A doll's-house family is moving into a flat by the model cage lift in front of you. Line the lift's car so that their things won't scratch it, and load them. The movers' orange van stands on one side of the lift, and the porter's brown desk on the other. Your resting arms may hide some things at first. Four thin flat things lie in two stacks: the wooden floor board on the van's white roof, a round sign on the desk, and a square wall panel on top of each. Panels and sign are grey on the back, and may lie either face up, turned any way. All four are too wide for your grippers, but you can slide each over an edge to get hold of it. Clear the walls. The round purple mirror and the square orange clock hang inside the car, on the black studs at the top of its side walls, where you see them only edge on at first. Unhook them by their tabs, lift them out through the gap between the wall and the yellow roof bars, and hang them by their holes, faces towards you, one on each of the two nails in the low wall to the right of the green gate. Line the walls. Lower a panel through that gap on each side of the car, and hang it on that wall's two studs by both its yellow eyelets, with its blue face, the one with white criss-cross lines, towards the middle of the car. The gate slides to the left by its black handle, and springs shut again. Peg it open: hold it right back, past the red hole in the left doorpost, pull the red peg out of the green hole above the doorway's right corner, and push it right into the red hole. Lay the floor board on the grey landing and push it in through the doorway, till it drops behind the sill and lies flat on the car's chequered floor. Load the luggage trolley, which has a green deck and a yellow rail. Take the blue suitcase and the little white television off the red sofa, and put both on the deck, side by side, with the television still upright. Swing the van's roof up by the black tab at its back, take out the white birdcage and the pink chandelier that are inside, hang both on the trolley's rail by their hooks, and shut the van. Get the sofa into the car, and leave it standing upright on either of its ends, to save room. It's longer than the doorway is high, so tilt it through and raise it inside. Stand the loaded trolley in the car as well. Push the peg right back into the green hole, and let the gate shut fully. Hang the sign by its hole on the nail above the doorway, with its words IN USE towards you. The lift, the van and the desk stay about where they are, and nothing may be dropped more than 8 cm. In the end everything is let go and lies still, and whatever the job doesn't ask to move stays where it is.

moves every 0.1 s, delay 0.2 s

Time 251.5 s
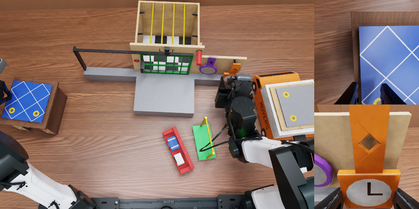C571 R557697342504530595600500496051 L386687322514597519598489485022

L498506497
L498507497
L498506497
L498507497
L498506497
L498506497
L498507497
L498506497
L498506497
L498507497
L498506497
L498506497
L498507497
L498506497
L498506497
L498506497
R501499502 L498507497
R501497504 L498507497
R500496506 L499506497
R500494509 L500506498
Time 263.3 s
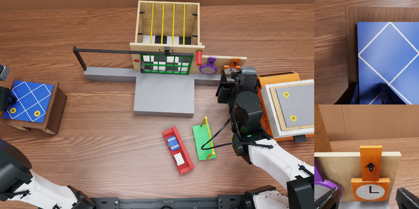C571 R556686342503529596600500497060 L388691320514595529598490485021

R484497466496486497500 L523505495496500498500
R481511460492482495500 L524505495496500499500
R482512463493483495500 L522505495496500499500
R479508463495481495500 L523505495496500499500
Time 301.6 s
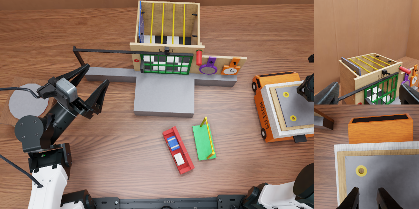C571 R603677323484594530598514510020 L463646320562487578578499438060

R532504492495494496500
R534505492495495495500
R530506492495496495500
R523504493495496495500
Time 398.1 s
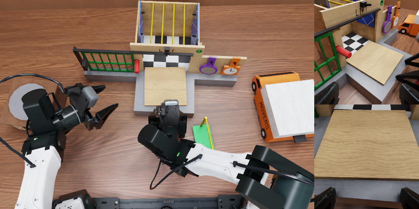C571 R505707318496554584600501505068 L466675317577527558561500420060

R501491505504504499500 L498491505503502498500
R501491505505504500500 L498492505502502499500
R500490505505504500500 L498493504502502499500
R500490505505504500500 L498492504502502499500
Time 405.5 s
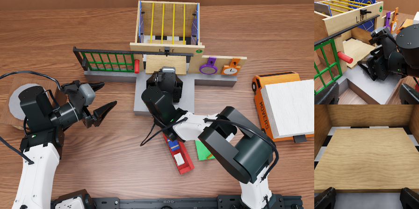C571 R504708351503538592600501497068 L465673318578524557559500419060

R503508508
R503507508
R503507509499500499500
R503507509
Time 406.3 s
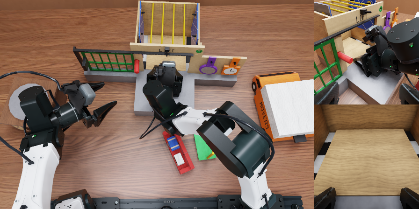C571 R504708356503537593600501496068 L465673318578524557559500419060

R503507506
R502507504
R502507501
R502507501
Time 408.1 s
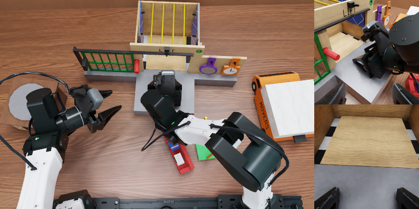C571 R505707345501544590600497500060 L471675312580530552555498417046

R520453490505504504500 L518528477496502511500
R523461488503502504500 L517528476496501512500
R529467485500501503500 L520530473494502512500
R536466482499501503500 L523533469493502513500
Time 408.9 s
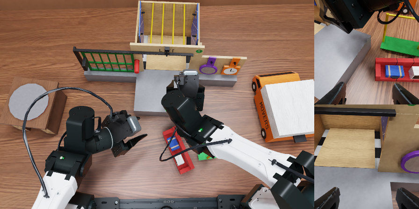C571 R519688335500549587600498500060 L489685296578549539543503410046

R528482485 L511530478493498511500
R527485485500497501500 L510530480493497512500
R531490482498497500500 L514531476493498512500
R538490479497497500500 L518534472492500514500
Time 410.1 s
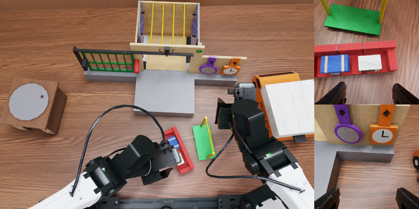C571 R551683318497562578600501503060 L507702276565573521532498405046

R520485487500494498500 L499514499500498504500
R517479490501493498500 L499515498500499504500
R523476488500494498500 L501514499
R531473486499495497500 L501517499500499503500
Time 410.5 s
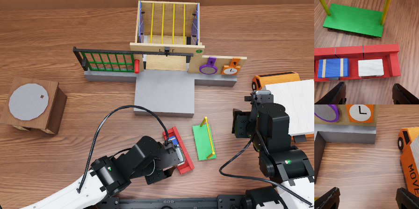C571 R562686311497572569600501504060 L510704276564573522534499406046

R518473493503493497500 L498516498499499504500
R517474493503491496500 L495514496499499504500
R523477488499492495500 L494511496500499503500
R530476486498493494500 L494510496500499503500
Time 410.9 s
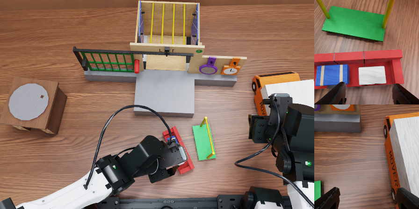C571 R572684305497578563600502503060 L512705277565573523534499406046

R531477488499491493500 L494510495500500503500
R532480487498490492500 L494511495500500504500
R533481486498490492500 L494511495500500504500
R522482493501490492500 L494511495500500503500
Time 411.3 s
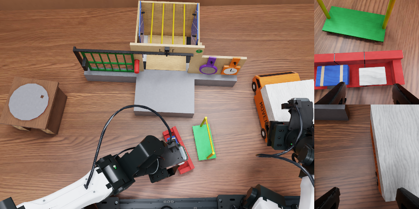C571 R582681299497583556600503501060 L512705278565573523534499406046

R522490494502489492500 L494510495500500503500
R525499489501490493500 L493510495500500503500
R532503485501492493500 L493511495500500504500
R522499491502491492500 L493511495500500504500
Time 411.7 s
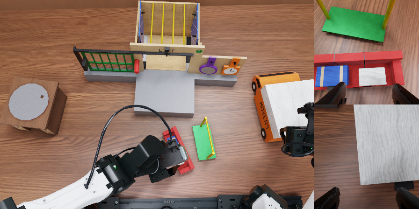C571 R592681294495587549600503504060 L512705278565573523534499406046

R518506493503490493500 L493511495500500504500
R519513492504491495500 L493511495500500504500
R520521489503493496500 L493511495500500504500
R511518492503493497500 L493509496500500503500
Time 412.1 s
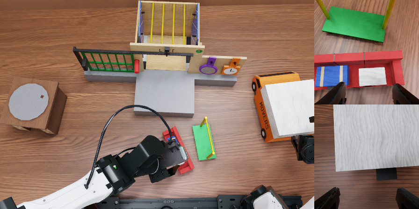C571 R601685289495587549600502506060 L512705278565573523534499406046

R507515495503492497500 L495506497
R507514497503493497500 L498503498
R507516496502494497500 L499501499
R503510497502496497500
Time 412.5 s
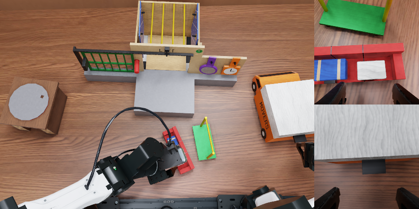C571 R607691287493586550600503509060 L511708277563574523534500406046

R500508501502496497500
R499507504501497497500
R498509504501498498500
R498506502
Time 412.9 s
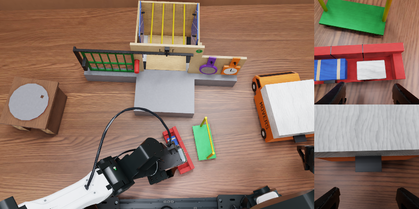C571 R608695286492586551599502511060 L511708277563574523534500406046

R496506503
R497506505
R496507506
R495507506
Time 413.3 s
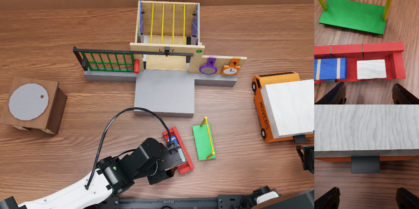C571 R609697287493585552599501512060 L511708277563575523534500406046

R495505504
R496503502
R497501501
R497501501
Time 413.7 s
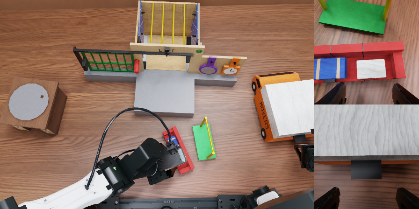C571 R609699288493585552599501512060 L511708276563575523534500406046

R497501501
R497501501
R497500501
R498500501
R498499501
hold
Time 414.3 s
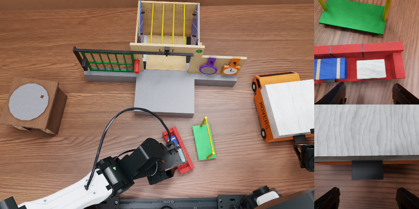C571 R608700288492585552599502512060 L511708276563575523534500406046

hold
hold
hold
hold
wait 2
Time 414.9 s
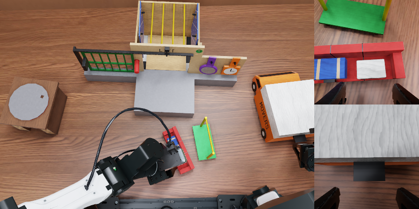C571 R608700288492585552599502513060 L511708276563575523534500406046

hold
hold
hold
L502504500500499500500
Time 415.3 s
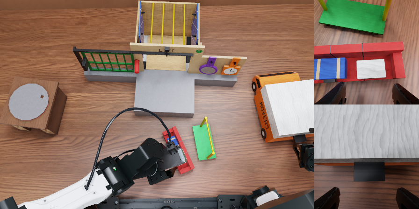C571 R608699288493585552599500513060 L511708276563575523534500406046

L505507501500498500500
L508510502499496500500
L508513503498495501500
L506513503498495501500
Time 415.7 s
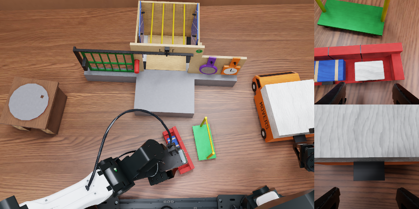C571 R608700288493585552599500513060 L512708276563574523534501406046

L505512504498495501500
L504510503498495500500
L505510503498495500500
L505510503498495500500
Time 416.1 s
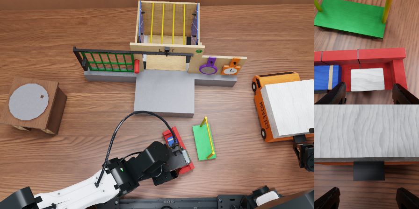C571 R608700288493585552599500513060 L514711277562574525536501407046

L505511503498495501500
L503508502498496501500
L501505502498497500500
L501502503
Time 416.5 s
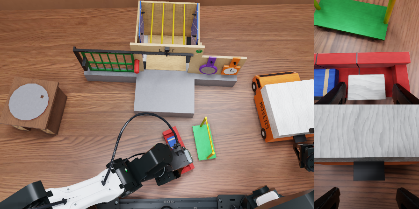C571 R608700288493585552599500513060 L516714277562574526538501407046

L501502502
L501503502
L501503502
L501503502
L501503502
L501503502
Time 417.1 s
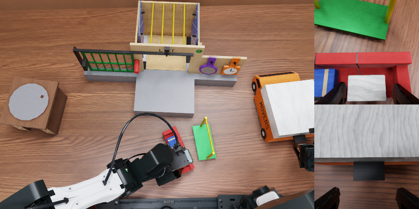C571 R608700288493585552599500513060 L516714277561574526538501408046

L501503502
L500503502
L501503502
L500503502
L500502502
L500502502
L500502502
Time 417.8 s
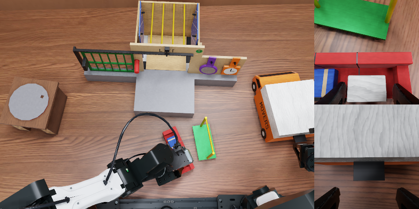C571 R608700288493585552599500513060 L516714277561574526539500408046

L500502502
L500502502
L500502502
L500501501
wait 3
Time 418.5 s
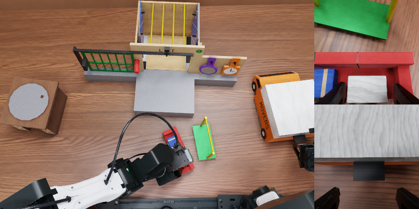C571 R608700288493585552599500513060 L516714277561575526539500408046

L500500501500499500484
L500500501500500500484
L500500501500500500492
hold
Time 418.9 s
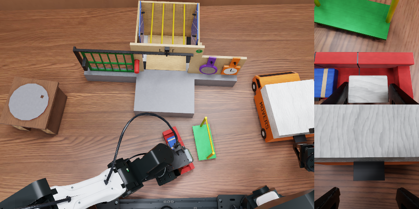C571 R608700288493585552599500513060 L516714277561575526540499408038

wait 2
L499489499501500500506
L497478498
L495462498
L498448501502500497500
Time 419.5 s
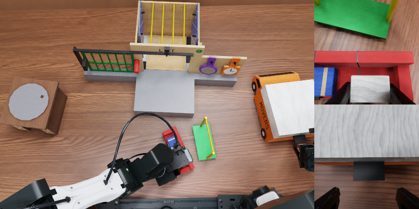C571 R608700288493585552599500513060 L516714277561575526540499408034

L513446517504502494500
L524452530504504494500
L525465533503506497500
L523486531502509498500
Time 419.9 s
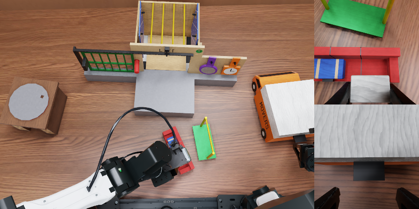C571 R608700288493585552599500513060 L512705276558578524540499408034

L522499531502511497500
L521506531502511497500
L517500521502510497500
L517497517503510496500
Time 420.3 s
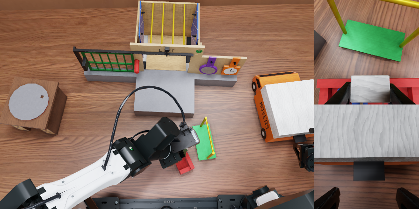C571 R608700288493585552599500513060 L519703289559578523538499407034

L518496516504508495500
L517498517503507495500
L512496511502506497500
L513495509503505497500
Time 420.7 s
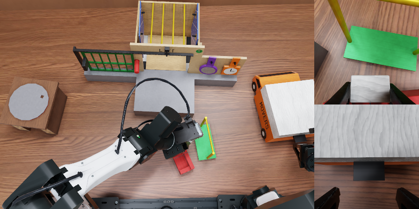C571 R608700288493585552599500513060 L522707294560577520533499405034

L515493509503504496500
L514495508503504496500
L512493506502503497500
L512493505502503497500
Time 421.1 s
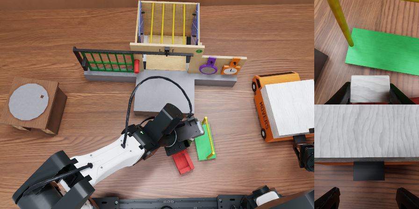C571 R608700288493585552599500513060 L523710296561577519531499405034

L514493506502503497500
L514495506502503497500
L514495506502503496500
L513493505502502496500
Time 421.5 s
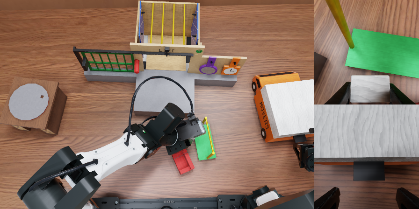C571 R608700288493585552599500513060 L524711297561577519531499405034

L511491504502502497500
L510490503502503497500
L510490503502503497500
L510490503502503497500
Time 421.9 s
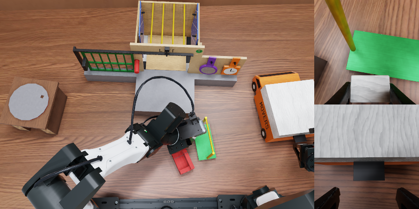C571 R608700288493585552599500513060 L525713298561577519531499405034

L510490503502502497500
L510490503502502497500
L508491502501502498500
L507493501501502498500
L507493501501502498500
L506494500
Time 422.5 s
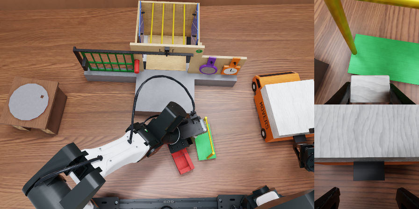C571 R608700288493585552599500513060 L526712298562576520531500405034

L506494500501502498500
L506495500501502498500
L506495499
L505495499
L505495499
L505495499
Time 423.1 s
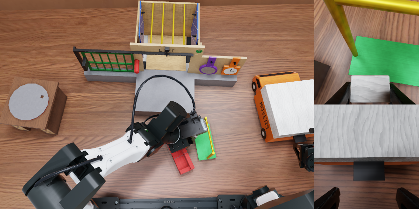C571 R608700288493585552599500513060 L527711299562576520531500405034

L505495499
L505495499
L505495499
L505495499
L504495500
L503496501
L502497501
L502497501
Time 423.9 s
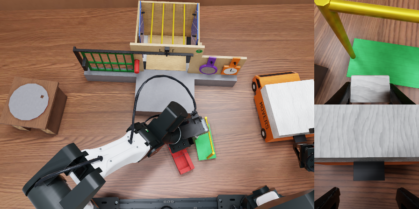C571 R608700288493585552599500513060 L527711298563575519530499404034

L502498501
L501498501
L504500501
L507503502
L509506502
L509507502
L508507502
L507506503
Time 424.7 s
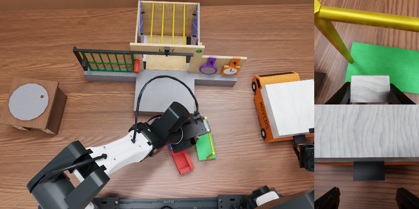C571 R608700288493585552599500513060 L529712298564575519529500404034

L506505503
L506504503
L506504504
L505505505
